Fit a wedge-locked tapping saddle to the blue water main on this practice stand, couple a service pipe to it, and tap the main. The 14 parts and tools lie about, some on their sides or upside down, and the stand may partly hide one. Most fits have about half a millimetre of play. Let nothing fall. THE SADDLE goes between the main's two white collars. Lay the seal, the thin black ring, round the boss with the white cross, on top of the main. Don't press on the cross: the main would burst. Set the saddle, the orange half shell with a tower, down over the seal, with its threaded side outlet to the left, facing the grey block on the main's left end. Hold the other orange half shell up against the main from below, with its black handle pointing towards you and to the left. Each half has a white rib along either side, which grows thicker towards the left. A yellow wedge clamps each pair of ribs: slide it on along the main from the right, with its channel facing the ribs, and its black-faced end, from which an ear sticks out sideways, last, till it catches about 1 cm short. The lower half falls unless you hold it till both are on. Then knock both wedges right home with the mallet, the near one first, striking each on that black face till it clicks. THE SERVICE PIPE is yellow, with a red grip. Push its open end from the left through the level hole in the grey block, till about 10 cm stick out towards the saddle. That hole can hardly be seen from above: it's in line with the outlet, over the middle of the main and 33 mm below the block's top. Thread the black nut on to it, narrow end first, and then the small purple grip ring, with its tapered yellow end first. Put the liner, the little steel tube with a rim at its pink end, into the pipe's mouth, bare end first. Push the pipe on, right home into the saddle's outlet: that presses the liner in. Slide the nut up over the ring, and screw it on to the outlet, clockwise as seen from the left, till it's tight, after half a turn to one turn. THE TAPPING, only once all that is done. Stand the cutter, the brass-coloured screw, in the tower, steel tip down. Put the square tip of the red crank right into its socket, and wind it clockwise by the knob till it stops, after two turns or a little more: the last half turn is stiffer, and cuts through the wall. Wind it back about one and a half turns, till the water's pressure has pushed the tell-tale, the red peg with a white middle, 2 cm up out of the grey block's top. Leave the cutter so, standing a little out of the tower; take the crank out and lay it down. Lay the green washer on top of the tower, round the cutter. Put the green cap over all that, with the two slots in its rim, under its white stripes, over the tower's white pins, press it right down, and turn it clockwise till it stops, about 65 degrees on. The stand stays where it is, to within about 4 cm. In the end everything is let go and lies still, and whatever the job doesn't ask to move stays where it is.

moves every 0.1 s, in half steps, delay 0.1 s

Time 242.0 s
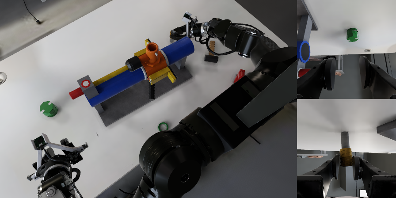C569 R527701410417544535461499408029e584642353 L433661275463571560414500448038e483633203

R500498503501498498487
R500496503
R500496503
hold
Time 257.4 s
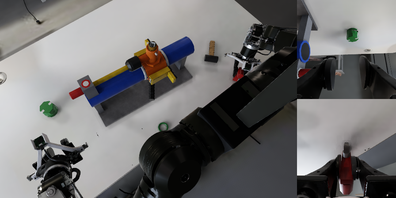C569 R597711357480584450595503468020e619630340 L433661275463571560414500448038e483633203

R511502476491502496490
R510500483494502495490
R506500492
hold
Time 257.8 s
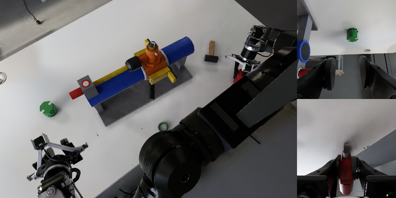C569 R599711354482583447594499467020e619632338 L433661275463571560414500448038e483633203

hold
hold
R504476501500498500490
R509454502501494498490
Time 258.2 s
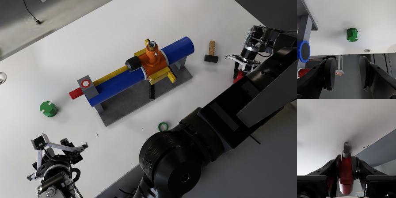C569 R598710353482582446595500467020e620630338 L433661275463571560414500448038e483633203

R490420503501504506490
R472398504498514513490
R440400498492524524490e527424510
R419414492489534529490e518440509
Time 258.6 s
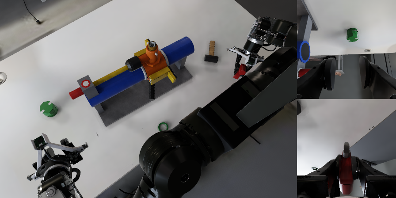C569 R589693353466577446590510457020e625622337 L433661275463571560414500448038e483633203

R410418491485536531490
R400418494483536537490
R397418491480538537490
R397418491481538536490e506468505
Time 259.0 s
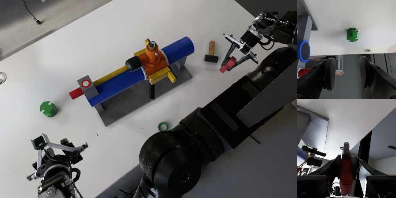C569 R570679352437560450573522435020e627615338 L433661275463571560414500448038e483633203

R399418492481536536490
R397418491482534539490
R393416493482534539490
R392414492479536539490e495512504
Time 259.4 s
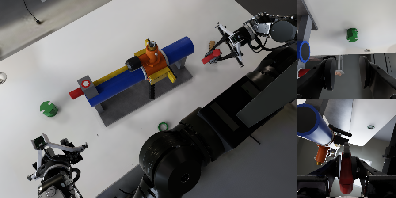C569 R546660351411531467542528413020e628614337 L433661275463571560414500448038e483633203

R388408494479536542490e490522507
R392406495479534542490
R388396500480534545490
R388398500477534545490
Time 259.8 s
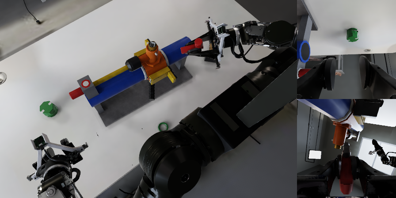C569 R528645352401506489512521403020e625620337 L433661275463571560414500448038e483633203

R392398502477534545490
R396400503478534543490
R418440507481528533490
R437476508484522525490
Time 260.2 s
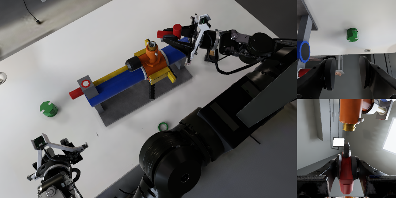C569 R506628354404479519480503402020e613641336 L433661275463571560414500448038e483633203

R467512508491514513490
R486526502498506506490
R499518502
R500512500
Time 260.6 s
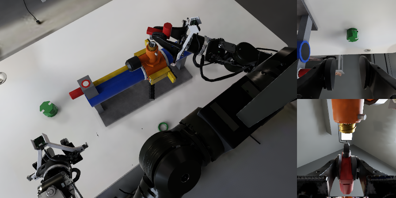C569 R502631356407475527472499404020e605649333 L433661275463571560414500448038e483633203

hold
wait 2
R501510496501498498490
R503520492502496497490
R502526494
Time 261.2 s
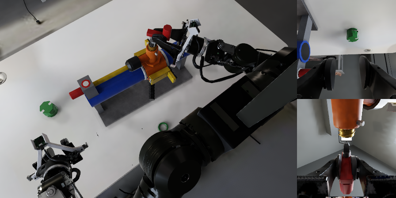C569 R502632355407474525474500403020e606649332 L433661275463571560414500448038e483633203

R502526497502500497490
R501524498
R501522498
R500520500
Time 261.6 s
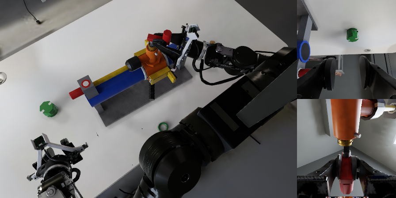C569 R503636355406475525474502403020e606650331 L433661275463571560414500448038e483633203

R500518497500498500490
R500516497
R500512497
hold
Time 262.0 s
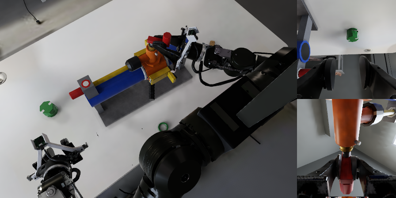C569 R503639355406475524474502403020e606650331 L433661275463571560414500448038e483633203

hold
hold
R500502497500500500527
R500500497500500500527
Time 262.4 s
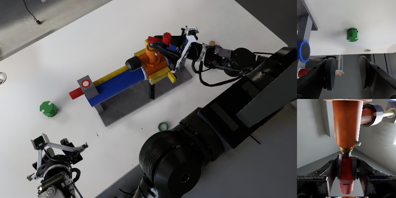C569 R503639355406476524474502403023e606650331 L433661275463571560414500448038e483633203

R500500500500500500519
hold
hold
hold
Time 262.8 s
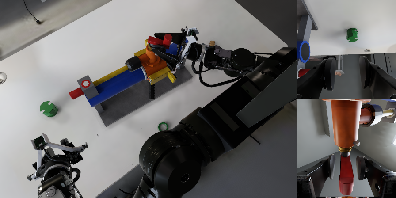C569 R503639355406475524475502403046e608649330 L433661275463571560414500448038e483633203

hold
R520508497
R539514494501500496500
R554522490500500493500
R560518490500500493500
R557518487499496487500
